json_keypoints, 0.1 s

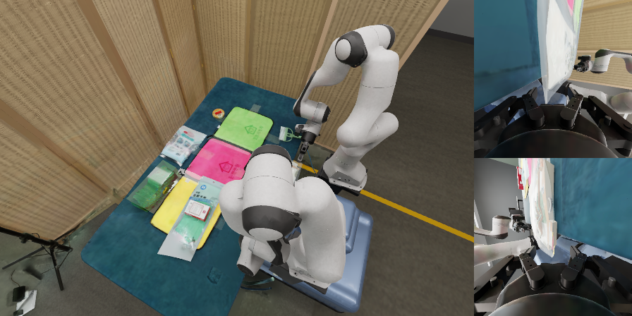R 194 -197 20, -10 89 -45, 3 -45 -89, 75. L 165 141 25, -1 -92 -39, 6 -39 92, 68. Camera 149 535 1051, 28 -46 -84, -85 -52 0
{"right": {"points": [205.4, -303.8, 74.5, 192.5, -175.9, 62.8, 195.2, -218.7, -22.0]}, "left": {"points": [166.6, 251.5, 72.1, 167.9, 123.7, 66.0, 162.3, 158.1, -15.2]}}

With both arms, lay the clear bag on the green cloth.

{"right": {"points": [212.3, -286.5, 67.6, 200.0, -158.5, 55.8, 203.7, -201.4, -29.1]}, "left": {"points": [167.2, 241.0, 61.6, 167.2, 113.5, 52.1, 163.3, 150.1, -28.2]}}
